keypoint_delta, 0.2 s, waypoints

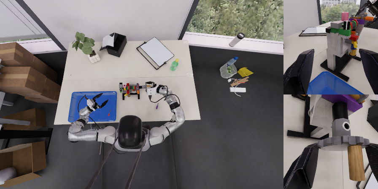R 49 880 337, -72 56 41, -2 -61 79, 59. L -255 855 245, 74 6 67, 67 2 -74, 59. Camera 1053, 1 95 30, 100 -1 0

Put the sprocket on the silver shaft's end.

R500500500499493509499507491 L500500500503500497497500504
